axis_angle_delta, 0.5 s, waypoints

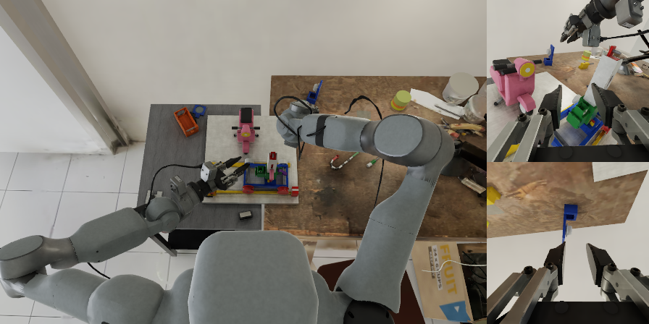R 680 -194 163, 70 -23 -68, 29 96 -2, 28. L 458 23 172, 62 -76 -19, -70 -64 31, 36. Camera -7 4 1229, 40 2 -91, 1 -100 -1

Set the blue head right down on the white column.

right position: 9.0 -5.1 -4.6; rotation: -0.20 -0.89 -0.41 13.5; gripper: 2.9
left position: 0.0 0.0 0.0; gripper: 3.6
